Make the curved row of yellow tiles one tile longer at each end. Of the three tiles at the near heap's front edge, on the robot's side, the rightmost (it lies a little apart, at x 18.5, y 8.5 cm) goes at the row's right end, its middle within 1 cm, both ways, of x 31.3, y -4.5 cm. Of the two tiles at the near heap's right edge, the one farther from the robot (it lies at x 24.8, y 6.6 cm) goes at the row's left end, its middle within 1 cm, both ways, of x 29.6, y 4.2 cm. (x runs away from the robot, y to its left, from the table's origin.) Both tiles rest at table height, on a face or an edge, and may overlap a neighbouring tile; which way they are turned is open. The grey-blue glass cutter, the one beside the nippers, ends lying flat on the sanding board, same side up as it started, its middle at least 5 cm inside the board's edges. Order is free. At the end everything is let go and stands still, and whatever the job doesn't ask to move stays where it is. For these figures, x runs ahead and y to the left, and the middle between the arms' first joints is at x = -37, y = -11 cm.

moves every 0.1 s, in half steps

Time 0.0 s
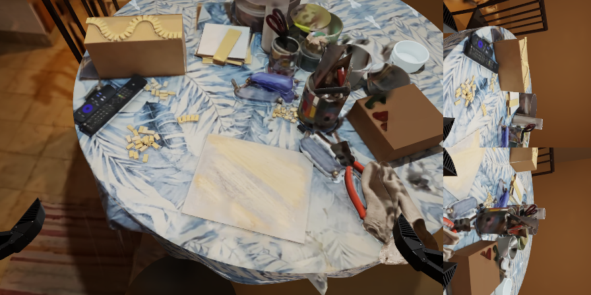C557 R577624304479525595598500521094e564649182 L412625313529525592595501470095e412649190

L514510516490498501485
L527520532482496503485
L559526560471494506473
L572538577465492507480e408484687
L561512558475498506488e391456629
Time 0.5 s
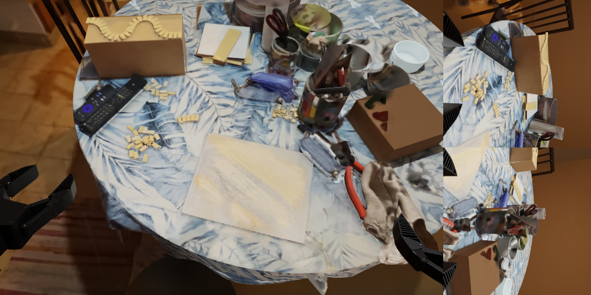C557 R577624304479525595598500521094e564649182 L421632323524542588597497474068e404651213

L552540563459490510481e382428648
L568558581443486512485e364388675
L585576597429482514474e369356709
L586602605414476519481e403338736
L570638605400470525475e457342745
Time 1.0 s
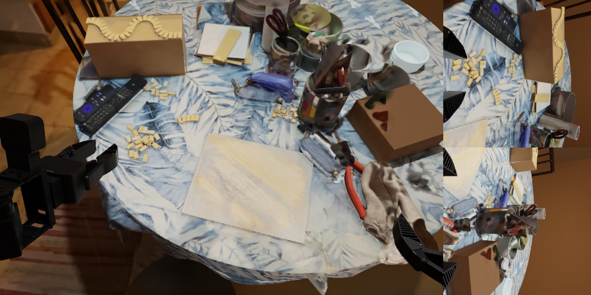C557 R577624304479525595598500521094e564649182 L441636339526558577596490475038e391639239

L545664603394464534483e516354736
L523666586402466536489e553376696
L512642569420472534500e575398657
L502592544451484523500e560430596
L499548522477494511500
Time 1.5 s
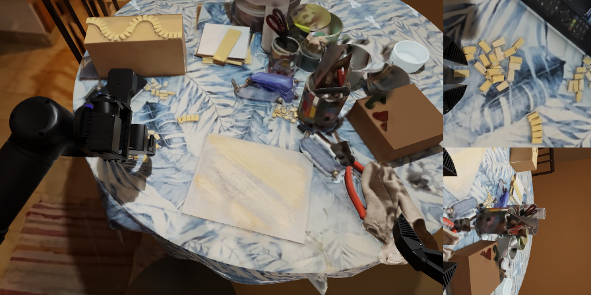C557 R577624304479525595598500521094e564649182 L449665353502594534600500496024e400619272

L497520507492496503500
L504506499
Le496492503
Le496492503
hold
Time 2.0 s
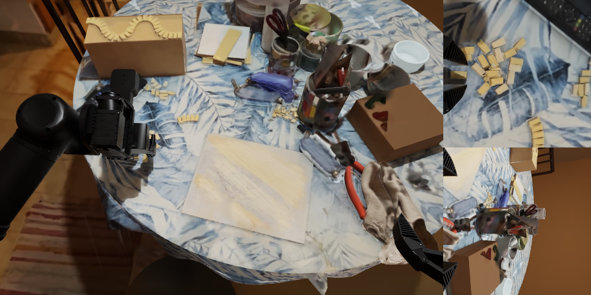C557 R577624304479525595598500521094e564649182 L449667353501595532600500497024e401617274

hold
hold
L502504500500502500495
L500510500500502500495
L498514500
L500516498e482478503
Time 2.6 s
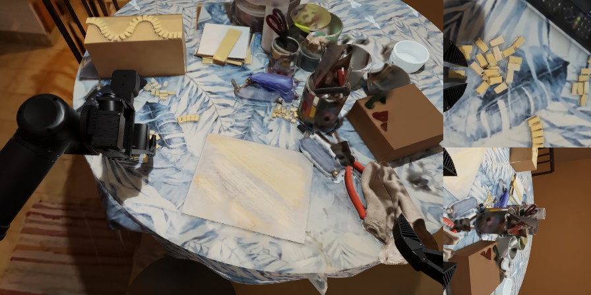C557 R577624304479525595598500521094e564649182 L449668354502595533600499496020e401617274

L499518496e480474503
L494510499
L498508500
L500508500
L500510500e492484503
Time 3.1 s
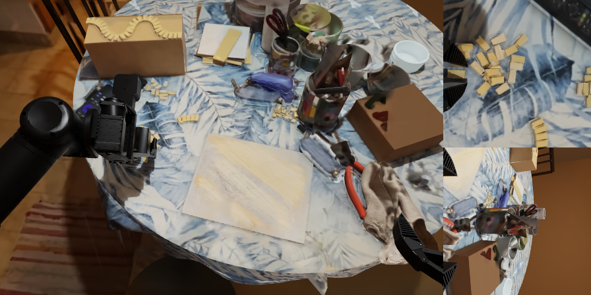C557 R577624304479525595598500521094e564649182 L449671353501595533600500496020e398614274

L500512498e490482503
L494508501
L498506500
L498508500
L500508500
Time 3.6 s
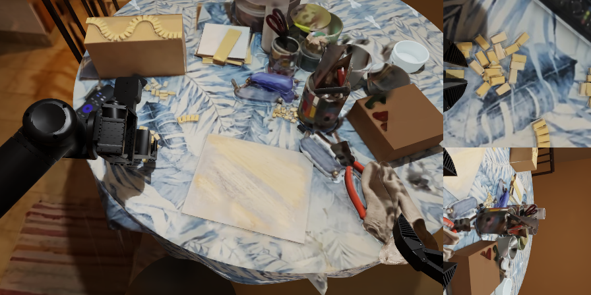C557 R577624304479525595598500521094e564649182 L449672354501594533600500496020e397612274

L500510498e494488503
L500500500
L500500500
hold
hold
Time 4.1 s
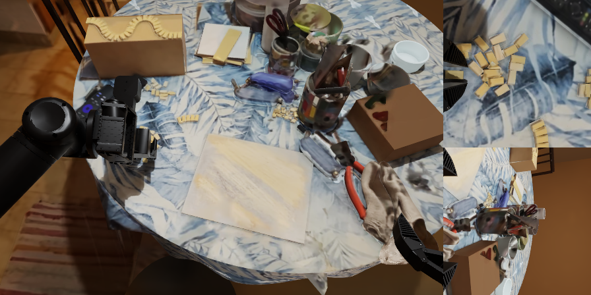C557 R577624304479525595598500521094e564649182 L449671354501595533600500496020e397612274

hold
hold
L502500500502500500486
L500500500502500500486
L500502500500500500491
L496502499
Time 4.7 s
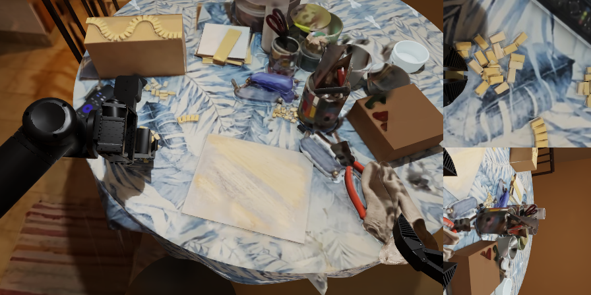C557 R577624304479525595598500521094e564649182 L449671354501594533600500496010e397612274

hold
hold
L500492500
L500482500
L510470511
L521460521504502499491
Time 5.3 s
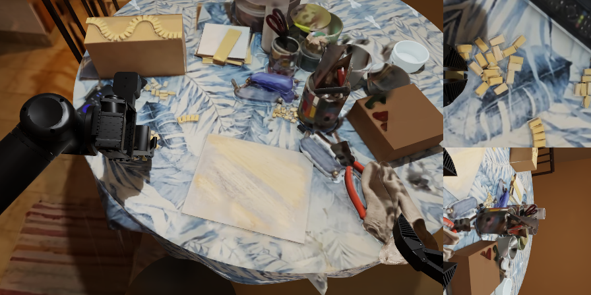C557 R577624304479525595598500521094e564649182 L450668355501594533600501496010e399611276

L551462545508504499491e535466533
L574468562510506499504e561460546
L581474573510506501500
L583484573508504499490
L583496573508504499491
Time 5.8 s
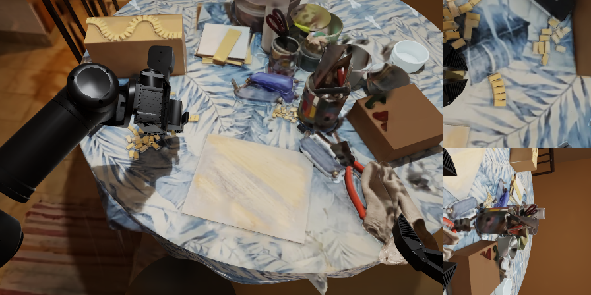C557 R577624304479525595598500521094e564649182 L469663371504592540600499492010e416603286

L581502573510504501504
L570512563508504501500
L558520554506504501490
L531522536
L511520519504500501491
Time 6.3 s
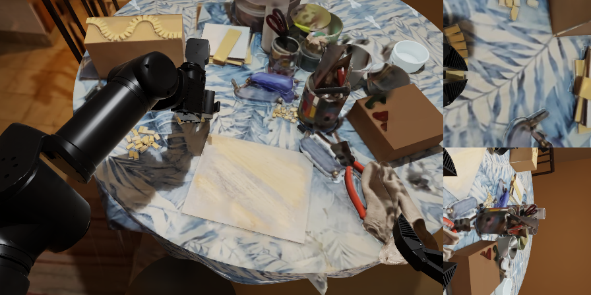C557 R577624304479525595598500521094e564649182 L484668383506589545599500488010e441595290

L497516510e512502498
L500512502
L500504500
L504500499
L504500499
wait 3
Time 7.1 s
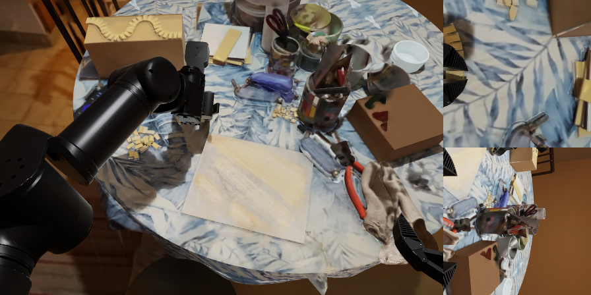C557 R577624304479525595598500521094e564649182 L484670384506589545599500488010e441596289

hold
hold
L500500500500500500514
L500500500500500500506
hold
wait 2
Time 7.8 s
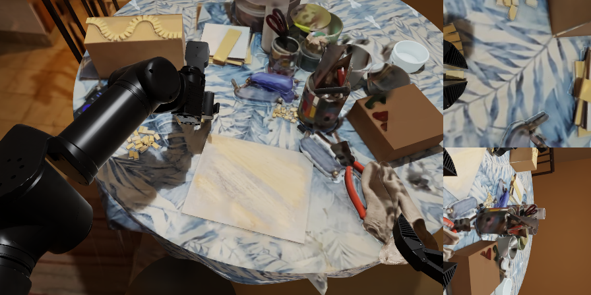C557 R577624304479525595598500521094e564649182 L484670384506589545599500488015e441596289

hold
L500490500
L500482500
L481468493498486500500
L464456487496474499500
L437468471493462495506
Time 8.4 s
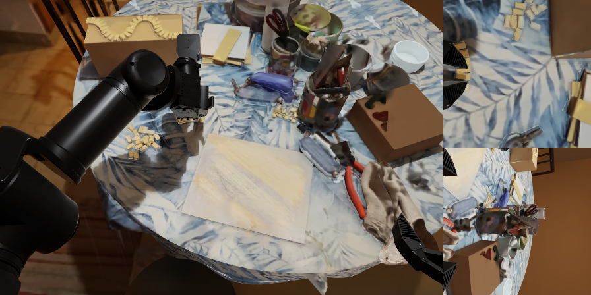C557 R577624304479525595598500521094e564649182 L477664382498590544600501502016e434598289

L415480456491454495506
L406500449491452495507
L408510451493452495505
L434524461493460495500
L456534474493470497500
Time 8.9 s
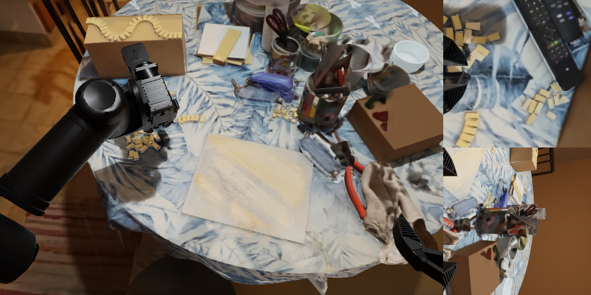C557 R577624304479525595598500521094e564649182 L455665371484593533591500542024e416611283

L484522486498486498500e485504494
L493506497e488492500
L497494505
L501494504
L500496502
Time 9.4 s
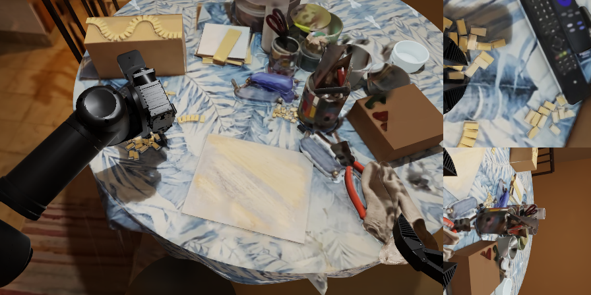C557 R577624304479525595598500521094e564649182 L454667369483593532589500546024e414612282

L500496502
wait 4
L500510502500500500483
L500520502500502500483
L500522500498502500488
L502520498
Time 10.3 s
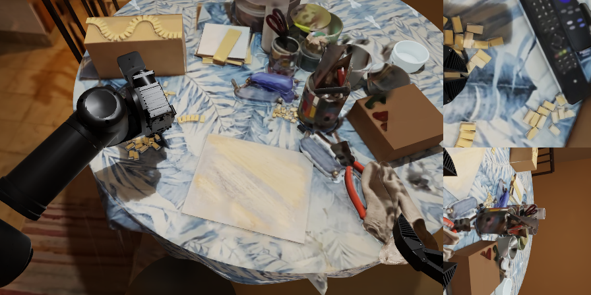C557 R577624304479525595598500521094e564649182 L453670370484593533589500545005e414611282

L504516497e497488505
L506512497e495486505
L506506501
L510504501
L514504502
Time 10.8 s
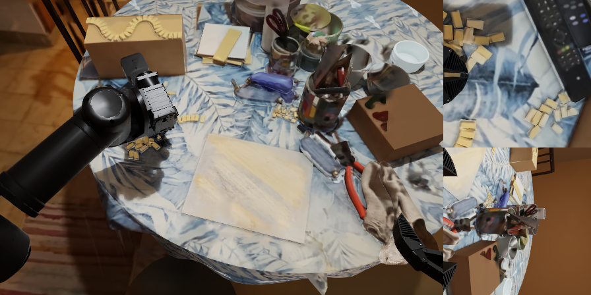C557 R577624304479525595598500521094e564649182 L455671371484593532589500545005e415609283

L517504504
L512498500e503482508
L506490497e493478507
L499492494500500502517
L501496492500500502517
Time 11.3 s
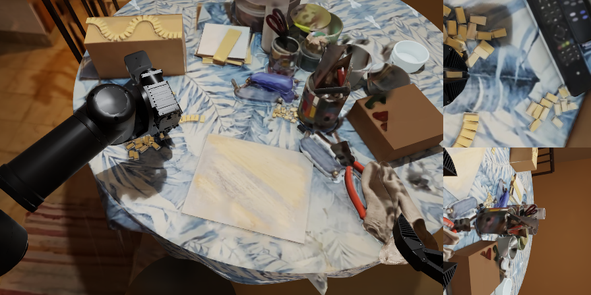C557 R577624304479525595598500521094e564649182 L457669371484593532589500545012e415607284

L503506492500500500513
L501516494500500500505
L499514496e494488503
L499510496e495482505
L496504501
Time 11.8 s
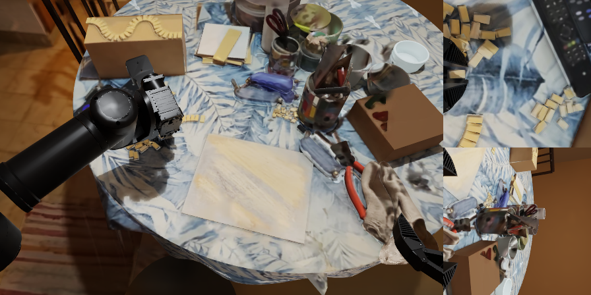C557 R577624304479525595598500521094e564649182 L457671370484593532589500545021e414605285

hold
hold
hold
hold
L500502500498500500485
L500500500500500500485
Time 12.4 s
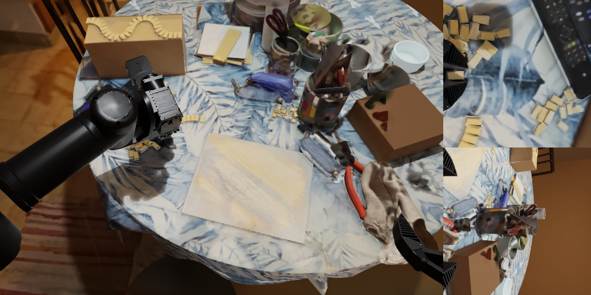C557 R577624304479525595598500521094e564649182 L457672370484593532589500545013e414605285

L502500500500500500489
hold
hold
hold
L502490500
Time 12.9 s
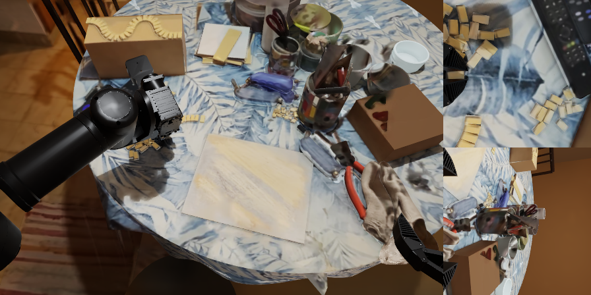C557 R577624304479525595598500521094e564649182 L457672370483593532589500546010e415605285

L502480500
L510470525502502500491
L519462548504504501491
L520490556506504501491
L516522554506502501491
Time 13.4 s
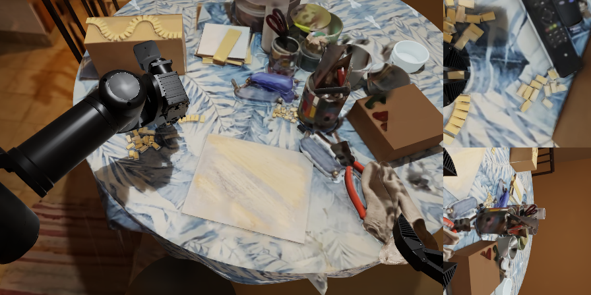C557 R577624304479525595598500521094e564649182 L461668378484592535591499543010e422601288

L502526528
L497510508
L497500505
Le500490502
hold
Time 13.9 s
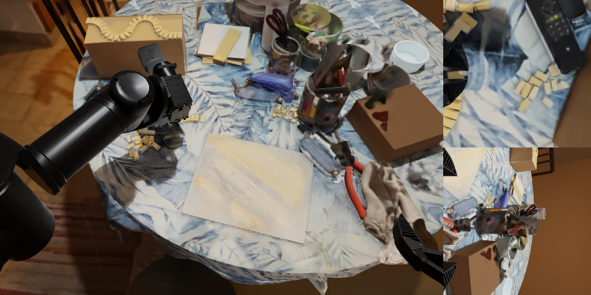C557 R577624304479525595598500521094e564649182 L461672380484592535590500543010e427600289

L497496505
L498496502
L498496502
hold
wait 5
R491508520493496497492 L500500500500500500514
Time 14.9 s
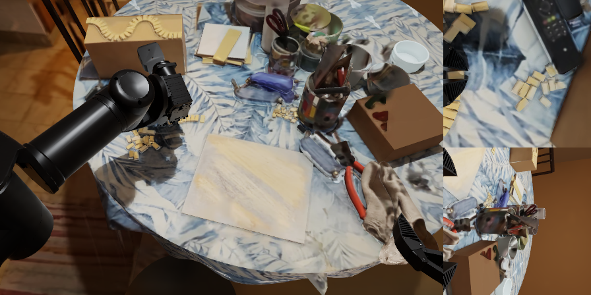C557 R576625305479527594598500522094e566648185 L461671380483592535590500543010e427599289

R483516537485492494492 L500500500500500500507
R467526567476486487485 L500496500500500500505
R455534591467482485488e625472654 L500492500
R448538601465478485484e610454672 L500480500502504502500
R456540599465478483489 L500468498507508503500
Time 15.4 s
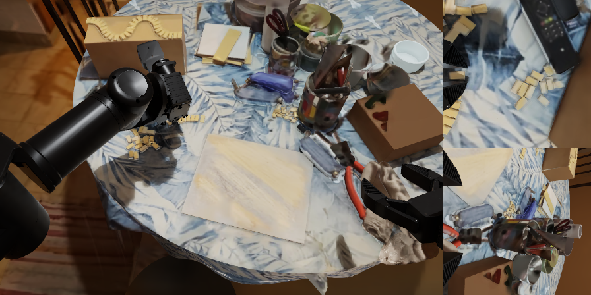C557 R567634324472552580593496535076e590641215 L461668380483592537591500542017e424599288

R452546598465478483485 L495446491511512505500
R462556599461480481489e572382647 L491430481515516504500
R467564594461480481486 L486428470517518504507
R466570588461480481490 L480436458515518504507
R472570571465484483494 L474450447515518504507
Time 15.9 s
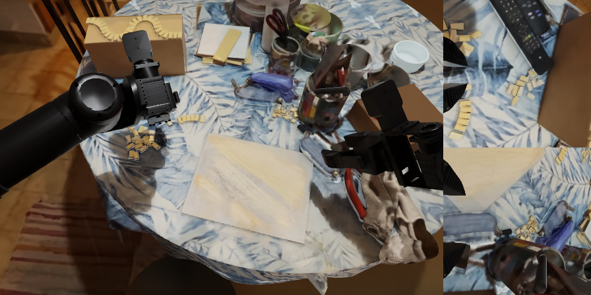C557 R556650347469580552585498553058e602617248 L456652373485585550596499529022e405596284

R477570552469486484500 L472458443517518504500e409482459
R488556528480490489500e486444555 L474472443513516504500e421482459
R498540514487492492500e496458529 L476478447511516506500
R509522505493498495500 L484486460508512503500
R505506503 L488494471504508501500
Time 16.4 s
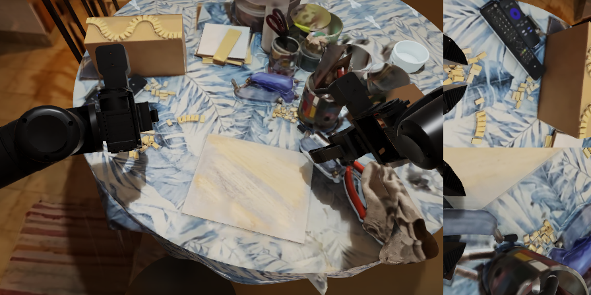C557 R554661352472588538581500559057e598606260 L449645362489579560598500517025e388594275

L496500484
Re504490501 L499502496
Re504490501 L502504500
R504498501
hold
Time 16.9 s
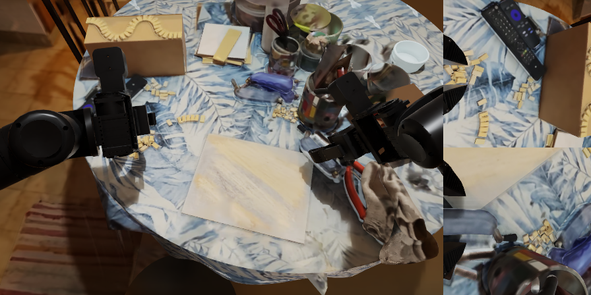C557 R554661352472588538581500559057e599606260 L449645361490579561599500516025e386593274

hold
hold
hold
hold
hold
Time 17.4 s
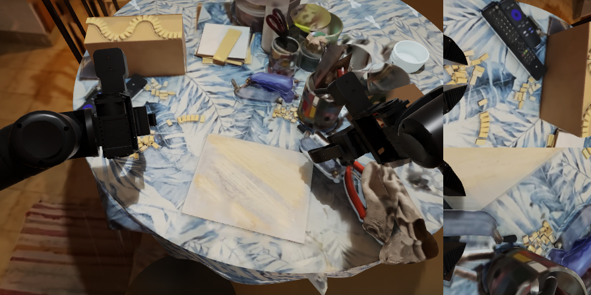C557 R554661352472588538580500559057e599606260 L449646361490579561599500516025e386594274

R503518504500502500492
R503536510500504500492
R503546504498502500494
R498544498
R499530496
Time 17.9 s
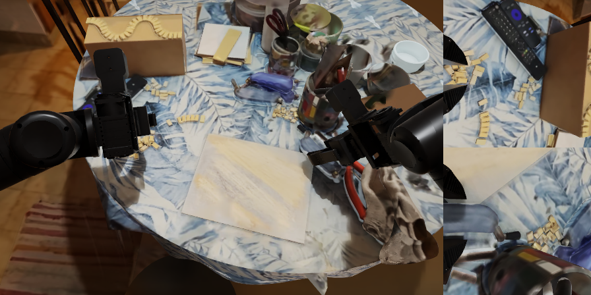C557 R555668354472588539581500558050e598608259 L449646361490579561599500516025e386594274

R499520496e504494499
R498508498500500500476e504490501
R504502499500500498476
R500500500500500500481
R498500500500500500486
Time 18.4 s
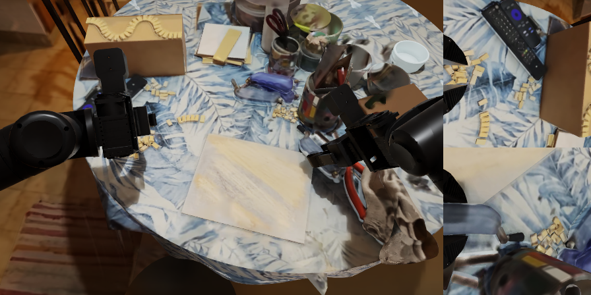C557 R554670353473588539581500558041e599607259 L449646361490579561599500516025e386594274

R498500500500500500486
R500500500500500500486
R502490498
R501480496
R505460493
R509446491
R506462497
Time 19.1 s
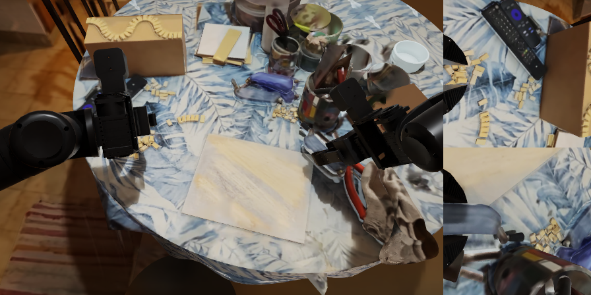C557 R556663351472588538582500558041e600605259 L449646361490579561599500516025e386594274

R502484502
Re504490501
hold
R503498504
hold
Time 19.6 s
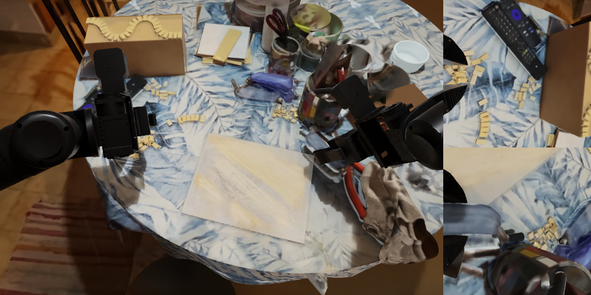C557 R556662351473588539581500558041e601603259 L449646361490579561599500516025e386594274

hold
hold
R485498492
R469496482500502500490
R441496466500506502490
R423496457500508502490
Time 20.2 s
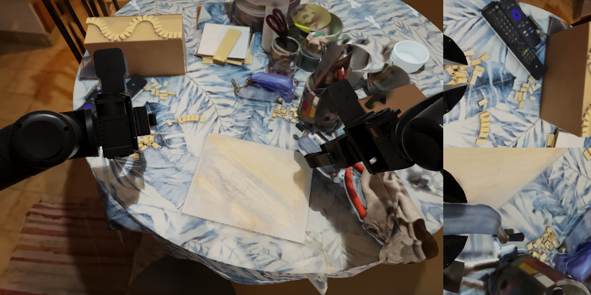C557 R548661347475588540584499555041e598608259 L449646361490579561599500516025e386594274

R414498454498506502490e467544507
R417498455498508502490e473532506
R425508456500508500490
R418516453500508502490
R429528456498506500490
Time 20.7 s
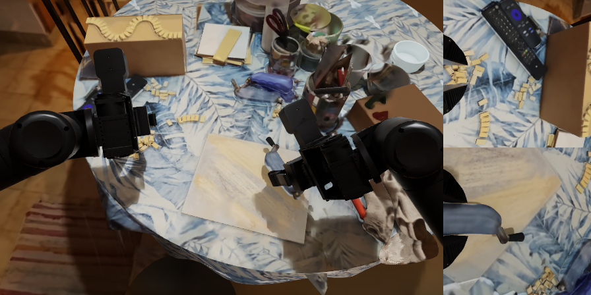C557 R528661336477588542588500548041e591618260 L449646361490579561599500516025e386594274

R442538462498504500490e499508494
R466536475e509500493
R488532484498502498490
R497520496
R497518496
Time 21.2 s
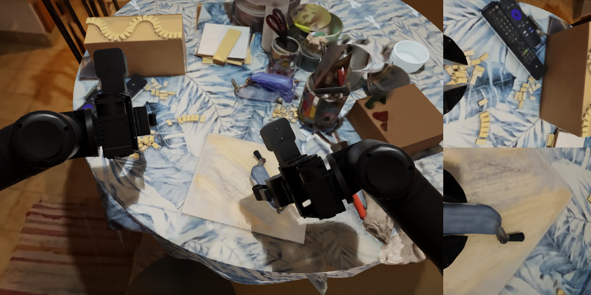C557 R522668332478588542589500546041e591619258 L449646361490579561599500516025e386594274

R500510498
R500506498e508492499
Re508490501
hold
hold
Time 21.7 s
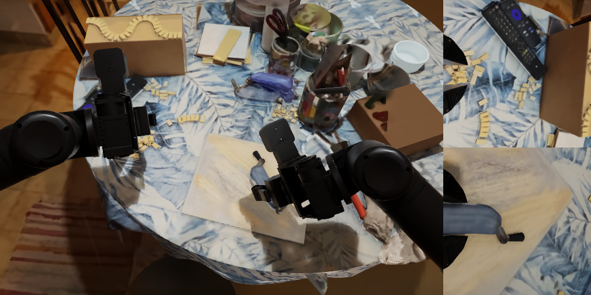C557 R521669332478588542589500546041e591619259 L449646361490579561599500516025e386594274

hold
R500502498500498500520
R500502498500500500520
R500500498500500500517
R500500498500500500507
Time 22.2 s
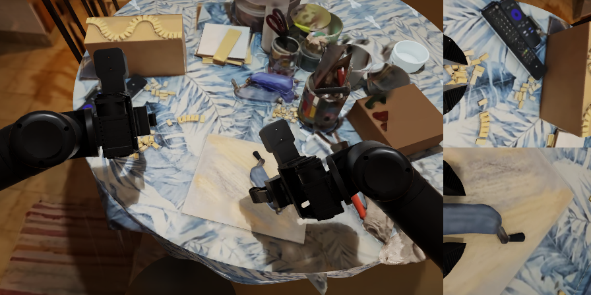C557 R521669332478588542589500546058e591619259 L449646361490579561599500516025e386594274

hold
hold
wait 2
R500486500
R500472500
R503452504507500503500
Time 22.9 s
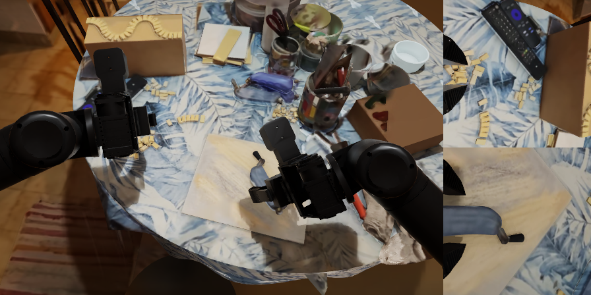C557 R521666331477588542589501546059e593617258 L449646361490579561599500516025e386594274

R504442501513500504500
R513422492515500506500
R519412479513500506500
R534416471515500506500
R541422462515500508500
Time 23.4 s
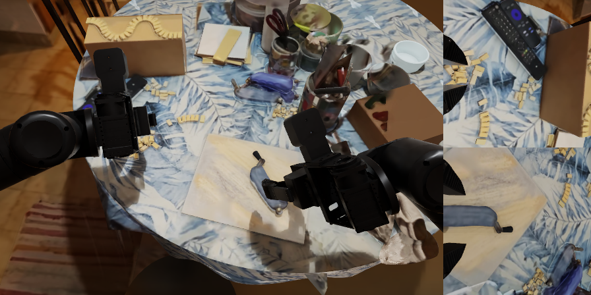C557 R527647326473581552589500546059e602612252 L449646361490579561599500516025e386594274

R539444460513500506500
R531462465515500506500
R517482481508500503500
R507494495e512490486
hold
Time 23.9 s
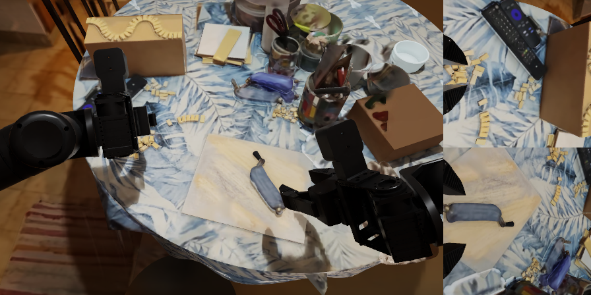C557 R532640320470577557589500546059e610608242 L449646361490579561599500516025e386594274

hold
hold
hold
hold
hold
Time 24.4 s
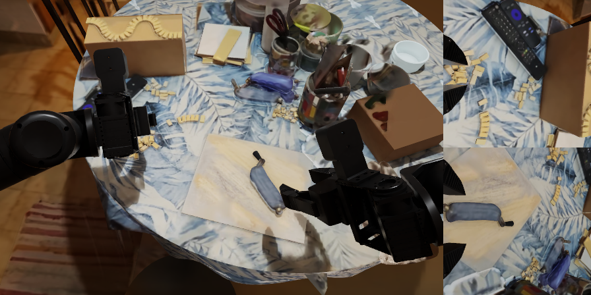C557 R532640320471577557589500546059e610608242 L449646361490579561599500516025e386594274

hold
hold
hold
hold
hold
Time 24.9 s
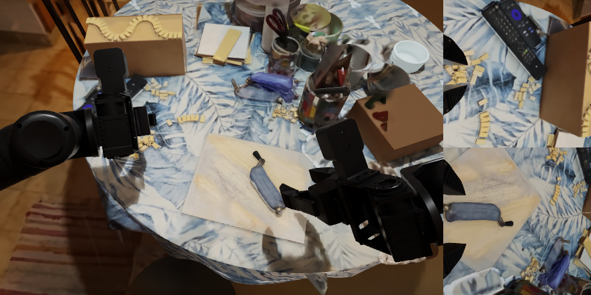C557 R532640320470577557589500546059e610608242 L449646361490579561599500516025e386594274

hold
hold
hold
hold
hold
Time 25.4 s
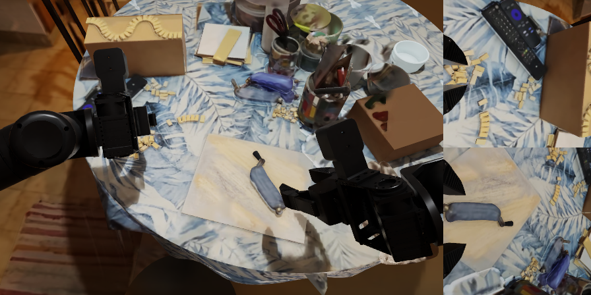C557 R532640320470577557589500546059e610608242 L449646361490579561599500516025e386594274

done
